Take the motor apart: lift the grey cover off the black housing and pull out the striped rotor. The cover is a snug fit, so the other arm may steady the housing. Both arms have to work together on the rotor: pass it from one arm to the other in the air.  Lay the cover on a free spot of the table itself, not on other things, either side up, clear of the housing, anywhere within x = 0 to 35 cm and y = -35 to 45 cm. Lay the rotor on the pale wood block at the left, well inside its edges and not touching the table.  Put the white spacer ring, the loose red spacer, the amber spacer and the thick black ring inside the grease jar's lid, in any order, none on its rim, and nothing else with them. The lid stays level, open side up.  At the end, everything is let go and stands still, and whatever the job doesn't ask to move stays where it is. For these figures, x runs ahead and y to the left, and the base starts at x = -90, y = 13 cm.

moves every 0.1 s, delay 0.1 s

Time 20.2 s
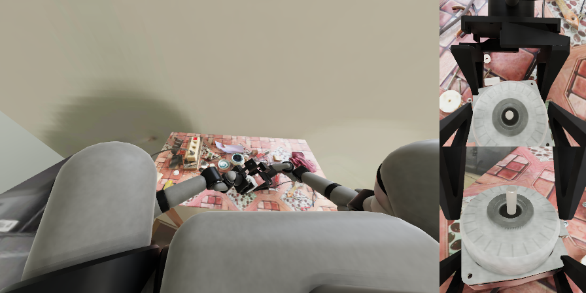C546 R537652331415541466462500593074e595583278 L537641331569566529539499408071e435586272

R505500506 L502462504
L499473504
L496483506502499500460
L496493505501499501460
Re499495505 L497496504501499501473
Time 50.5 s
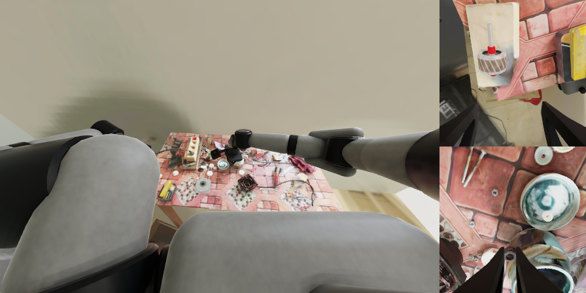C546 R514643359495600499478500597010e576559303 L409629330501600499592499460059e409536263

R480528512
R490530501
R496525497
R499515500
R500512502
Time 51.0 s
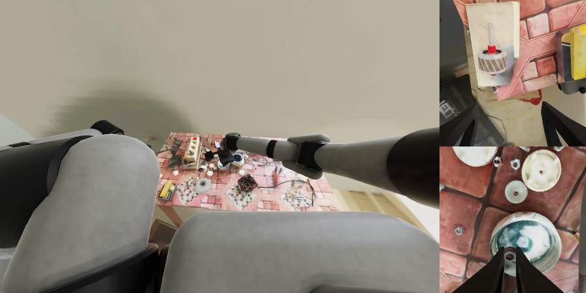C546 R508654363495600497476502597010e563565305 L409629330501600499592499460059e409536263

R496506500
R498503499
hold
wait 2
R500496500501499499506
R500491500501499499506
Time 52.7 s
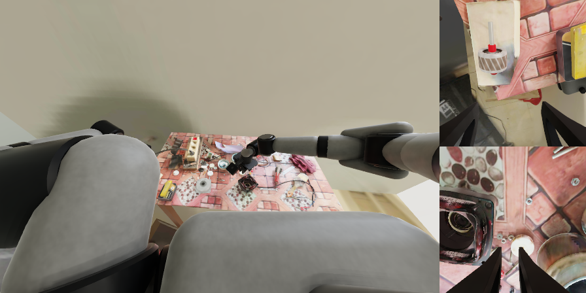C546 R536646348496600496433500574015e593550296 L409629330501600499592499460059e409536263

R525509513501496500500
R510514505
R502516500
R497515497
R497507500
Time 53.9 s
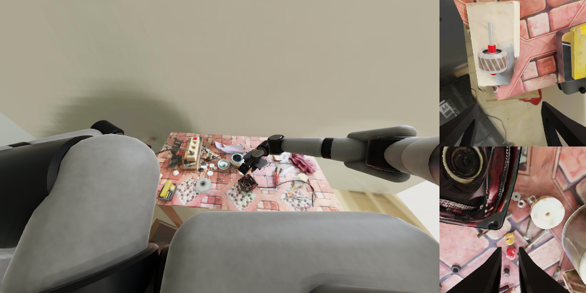C546 R544652352497600497430500572015e593552295 L409629330501600499592499460059e409536263

R497511498
R499509499
R500508499
R499505500
R498502500
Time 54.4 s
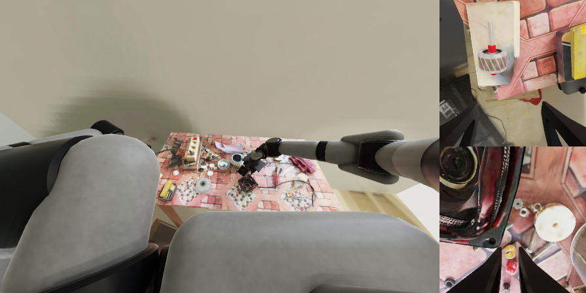C546 R544657351498600496430501572015e592554296 L409629330501600499592499460059e409536263

hold
hold
hold
hold
R500500500500500501491
R500500500500500501491
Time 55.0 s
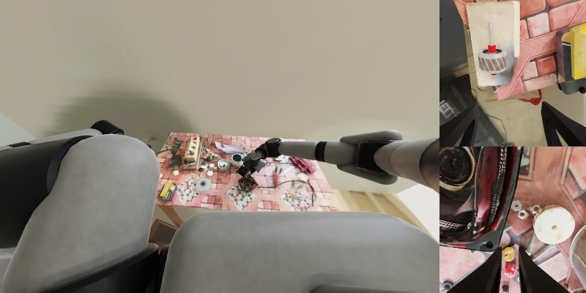C546 R543657351497600496430501572013e591555296 L409629330501600499592499460059e409536263

hold
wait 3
R500495500
R500490500
R498476499500503500500
R499464500501507499500
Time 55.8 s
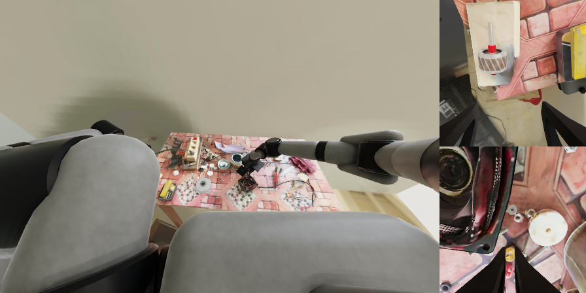C546 R541655351495600496430500572008e592554296 L409629330501600499592499460059e409536263

R492461497501511499500
R484466491500513499500
R463481487499513499500
R448493488499513499500
R439500504499514501500
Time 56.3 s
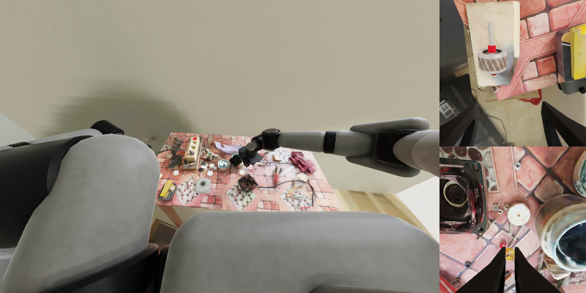C546 R534640351497600500449498586008e592548296 L409629330501600499592499460059e409536263

R434500519498514502500
R448503538499516501500
R456504544500516501500
R468517532500510501500
R476530515499504500500
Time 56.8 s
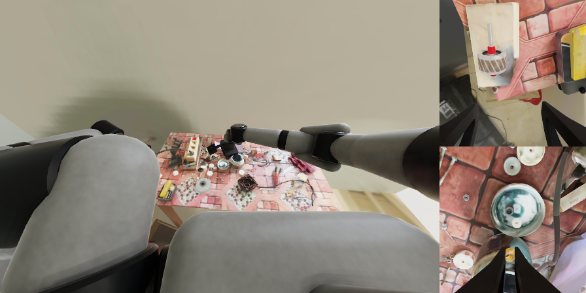C546 R510642367495600501473498596008e570558305 L409629330501600499592499460059e409536263

R486531502
R493524499
R494515500
R497512501
R494505499
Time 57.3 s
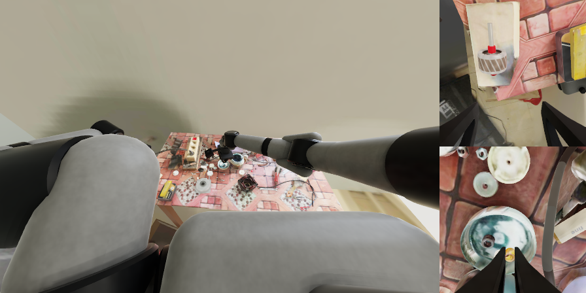C546 R507655369496600499476500597008e558564306 L409629330501600499592499460059e409536263

R496502499
R498499501
R498498501
R498498501
R498498501
R498499501
R498499500
hold
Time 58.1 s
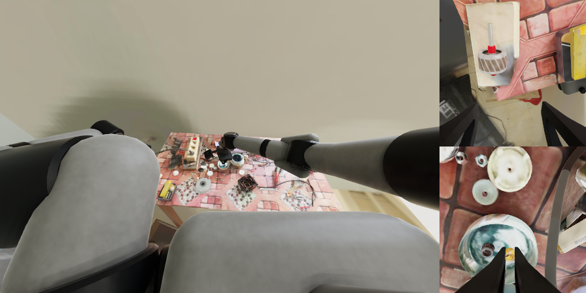C546 R506656369496600499475500597008e557565306 L409629330501600499592499460059e409536263

hold
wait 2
R501496500500500500510
R501492500500500500510
R499482500499505501507
R504476500499511500500
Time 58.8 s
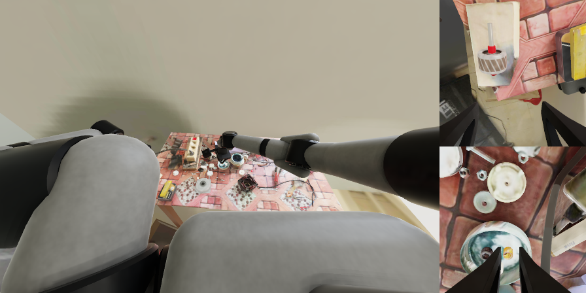C546 R503652369493600500477499597017e559564306 L409629330501600499592499460059e409536263

R511471492499519499500
R515468484499524499500
R527480471499527499500
R538492464500528499500
R545503462498529499500
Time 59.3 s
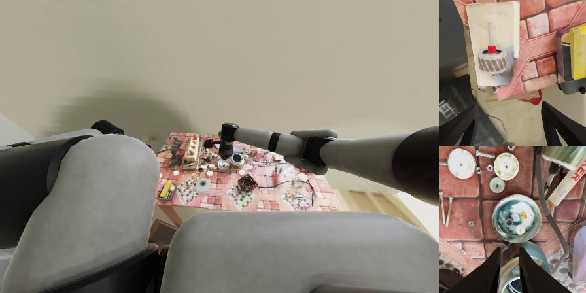C546 R509639362493600503513498599017e568563304 L409629330501600499592499460059e409536263

R547508465497529500500
R550504480499529500500
R551505486498529500500
R552507499498528500500
R553505509498530500500e518501492
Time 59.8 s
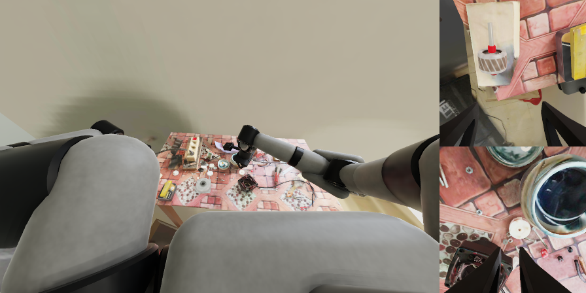C546 R530641350493600504557501582017e583573295 L409629330501600499592499460059e409536263

R549511514499524498500
R532521507499512498500
R509527497498503501500
R500521498e500495502
R499517498e499492504
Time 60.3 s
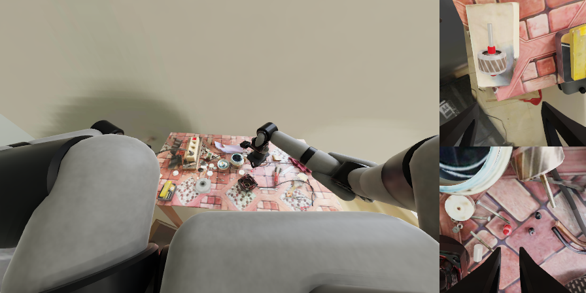C546 R546649354496600504578501563017e587574293 L409629330501600499592499460059e409536263

R500512500
R501505502
R500503500
hold
hold
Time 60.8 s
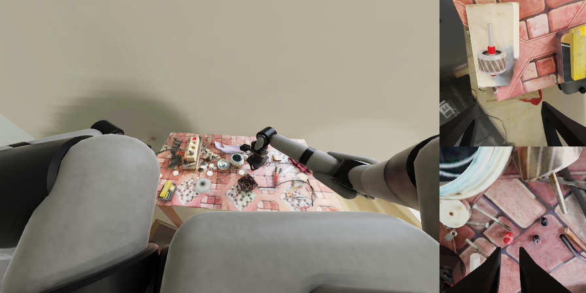C546 R547652354496600504578501563017e587572293 L409629330501600499592499460059e409536263

hold
hold
R498504499
R496508499500499499500
R496511498
R497511498
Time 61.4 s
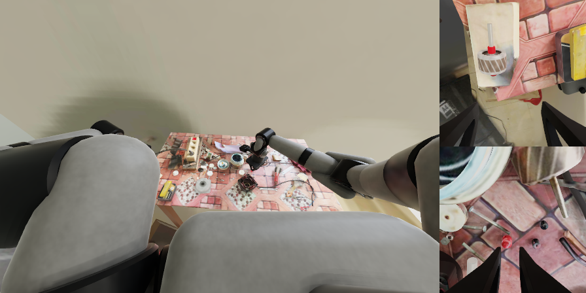C546 R547654355497600505577499563017e586573294 L409629330501600499592499460059e409536263

R499509499
R499509498e498495504
R498506498e498495503
R499502498
hold
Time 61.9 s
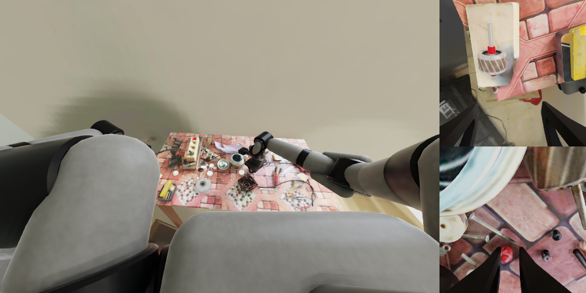C546 R546658354497600504577500564017e585572295 L409629330501600499592499460059e409536263

hold
R500500500500501500490
R500500500500501500490
hold
hold
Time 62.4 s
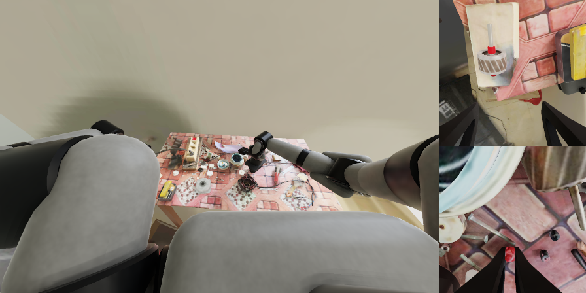C546 R546657354497600504577499564009e585572295 L409629330501600499592499460059e409536263

hold
hold
R500495500
R500491500
R499482499500494500500
R499476499500488500500
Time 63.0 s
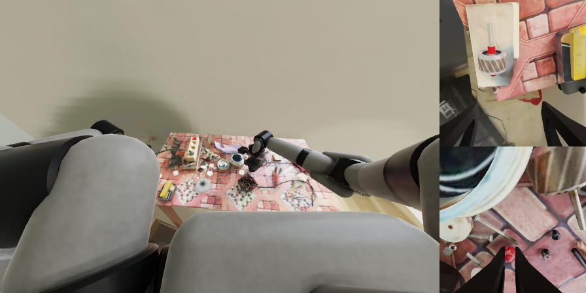C546 R544655354496600504577500564009e585571295 L409629330501600499592499460059e409536263

R491471495500480499500
R485471493501476498500e504456512
R466481489501473500500e492464514
R456489489501472501500
R449495498501471501500
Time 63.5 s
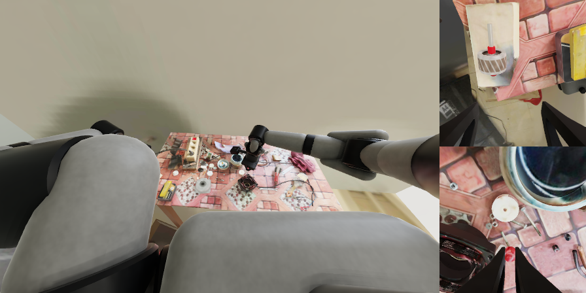C546 R534645350497600503544499590009e583555300 L409629330501600499592499460059e409536263

R446497502500471501500
R454496519501472500500
R458495529501471500500
R462499533501472499500
R465502533501472499500
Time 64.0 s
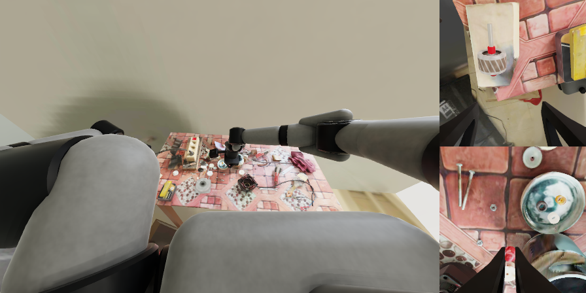C546 R512645356494600500500500600009e567549307 L409629330501600499592499460059e409536263

R474511523500481499500
R483518515500490499500
R491522503498496500500
R495520498
R498515498
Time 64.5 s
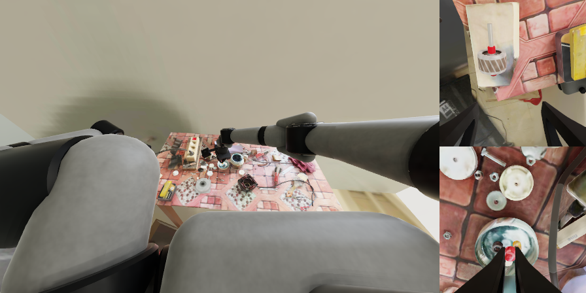C546 R503652366495600499476499597009e552552308 L409629330501600499592499460059e409536263

R500513499
R500507499
R500502499
hold
R502501500
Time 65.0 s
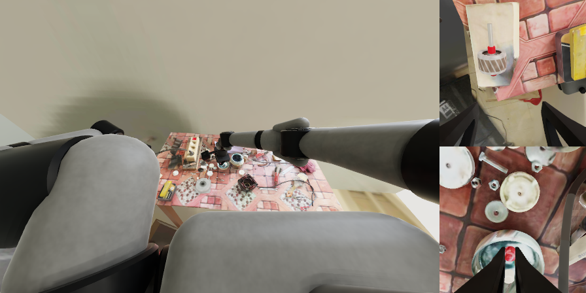C546 R503656366495600498476500597009e550554308 L409629330501600499592499460059e409536263

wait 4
R501496500500500500510
R500491500500500500510
R499476499500500500507
R502464499
R506460490
R506461480
